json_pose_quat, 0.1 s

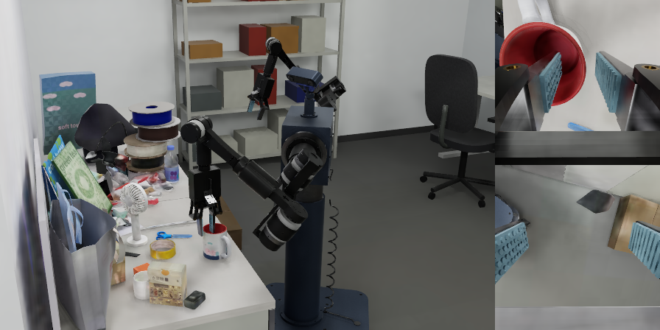R 352 -487 204, 29 1 -96, 64 -75 19, 84. L 325 552 103, 0 0 -100, 75 66 0, 32. Base. Head 50 38. Camera -101 2112 911, 17 -92 -34, -98 -18 0
{"right": {"position": [0.352, -0.487, 0.204], "rotation": [0.048, 0.924, 0.353, 0.138], "gripper": 0.084}, "left": {"position": [0.325, 0.552, 0.103], "rotation": [0.002, -0.413, -0.911, 0.000], "gripper": 0.032}, "base": [0.000, 0.000, 0.000], "head": [0.878, 0.655]}

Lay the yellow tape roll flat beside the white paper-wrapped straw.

{"left": {"position": [0.339, 0.550, 0.125], "rotation": [0.003, -0.421, -0.907, -0.001], "gripper": 0.034}}
